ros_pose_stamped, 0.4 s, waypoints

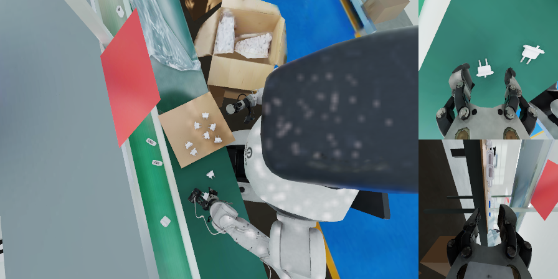R 164 -297 12, 84 54 1, 0 -1 100, 40. L 254 210 51, 37 -20 -91, -48 -88 0, 71. Camera 246 52 1007, 2 -16 -99, -100 -9 0
right_pose: {position: {x: 0.1637, y: -0.2974, z: 0.0122}, orientation: {x: 0.342, y: 0.617, z: 0.623, w: 0.339}}
right_gripper: {position: 0.0399}
left_pose: {position: {x: 0.2537, y: 0.2102, z: 0.0514}, orientation: {x: 0.947, y: -0.241, z: 0.208, w: 0.053}}
left_gripper: {position: 0.0707}

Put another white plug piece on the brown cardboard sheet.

right_pose: {position: {x: 0.1638, y: -0.2973, z: 0.0123}, orientation: {x: 0.342, y: 0.617, z: 0.623, w: 0.340}}
right_gripper: {position: 0.0396}
left_pose: {position: {x: 0.2473, y: 0.2244, z: 0.0513}, orientation: {x: 0.947, y: -0.234, z: 0.212, w: 0.052}}
left_gripper: {position: 0.0723}
